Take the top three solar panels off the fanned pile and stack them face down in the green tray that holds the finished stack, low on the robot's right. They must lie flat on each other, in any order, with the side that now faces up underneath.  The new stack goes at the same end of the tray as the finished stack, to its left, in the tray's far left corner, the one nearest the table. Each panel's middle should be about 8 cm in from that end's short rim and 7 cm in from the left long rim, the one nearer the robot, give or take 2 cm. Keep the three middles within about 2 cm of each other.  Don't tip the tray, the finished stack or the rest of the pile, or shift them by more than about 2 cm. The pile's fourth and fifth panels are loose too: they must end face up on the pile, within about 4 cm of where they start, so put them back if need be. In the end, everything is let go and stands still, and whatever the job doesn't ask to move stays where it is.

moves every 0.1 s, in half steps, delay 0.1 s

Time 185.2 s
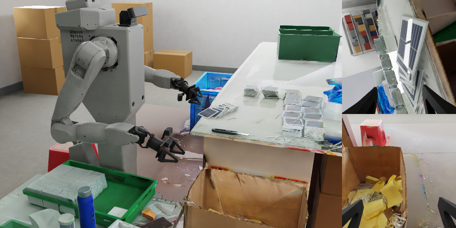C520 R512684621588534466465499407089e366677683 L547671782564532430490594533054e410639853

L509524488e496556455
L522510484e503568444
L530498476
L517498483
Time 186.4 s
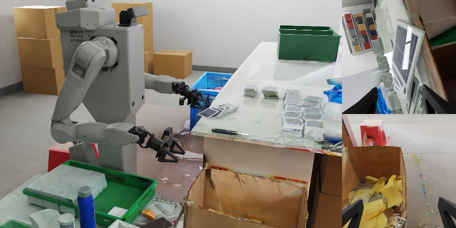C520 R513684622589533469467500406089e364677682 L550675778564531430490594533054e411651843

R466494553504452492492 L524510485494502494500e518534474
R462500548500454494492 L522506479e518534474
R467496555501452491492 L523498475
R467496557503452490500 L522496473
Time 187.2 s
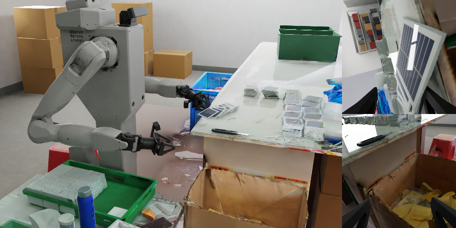C520 R501679647590517539539507408071e347667654 L557677772564526428494596528039e416658838

R469496554503454490493 L500488500491502493461
R470496553504452492495 L501486502490502491481
R474490552503452490493 L501484502491502493500
R477488547502452489500 L499484503491502493500
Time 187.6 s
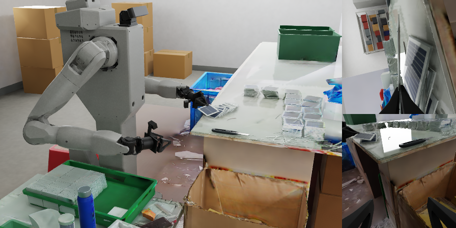C520 R495678657575511565564507424063e348664643 L557675771564519425498597523002e416658838

R475488549504452488493 L498478505491500493500
R475490549504454488500 L495476510494500494498
R477488549502454489493 L486472516494500496498
R475488549502452489500 L480470522
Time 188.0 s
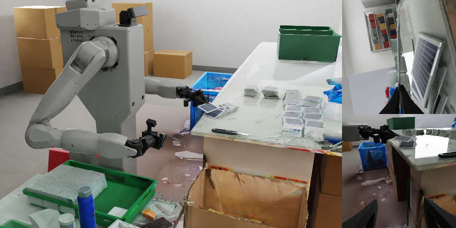C520 R488675670545502589589503455053e355665632 L556670774564512424503598519002e415658837

R489490523502472493500 L483480512e486484514
R504494499499494498500 L492494501
R502500495 L497500497
R498504501 L499496498
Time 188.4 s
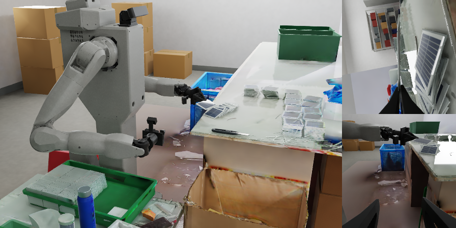C520 R487674673534500594594500466050e360665627 L554668776565511425503598518002e412656839

hold
L501496497
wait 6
L471504462494510524498
L443510425490518548498
L423508400489526557498
L425510404491526557498
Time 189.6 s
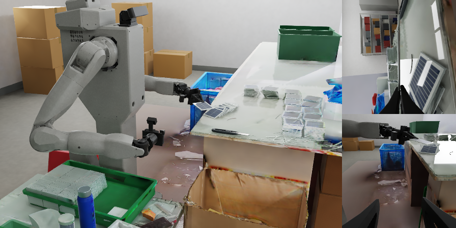C520 R487674673534501594594500466050e360665627 L545669763552521418477597510002e414653843

L429506411492524554498
L429500411493522556498e549478535
L429494409491522557498e556488524
R499500498 L432492408490522555498
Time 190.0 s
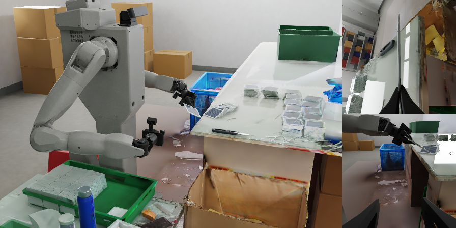C520 R487674673534501594594500466050e360665627 L530670745527532409440579510002e424647851

L435504409490524555498
L438514412492524554498
L443516412489522553498
L447518417491520550498
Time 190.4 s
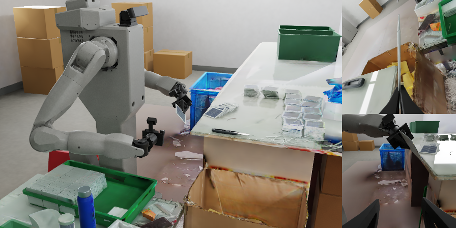C520 R487674673534501594594500466050e360665627 L515672725498529404415550517002e436649851

L473510448494512530498
R500502500 L471504444493512532498
R498502501 L453504428492516548498
R506500517 L434508405489520557498
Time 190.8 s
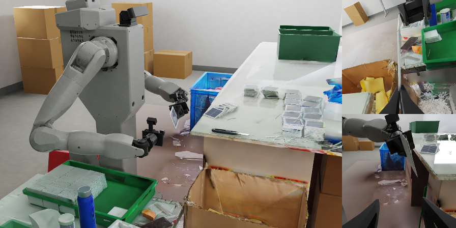C520 R487674673534501594594500466050e360665627 L507675715482523405407527525002e443655846

R512500534 L442502404486518556498
R517498547 L472498442490510531498
R524490549 L503498480496502508498
R523490545501500496476 L509498501
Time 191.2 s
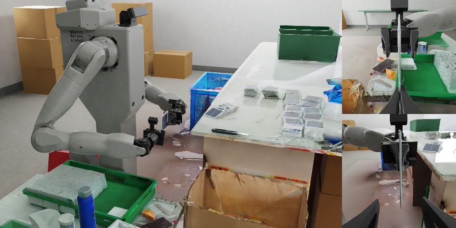C520 R488676679533501594594502466050e361667629 L496675699466508406406499534002e445666834

R521492539501500496476 L504504505
R516494526501502497463 L499504503
R512494515501502497477
R507494508501500497490
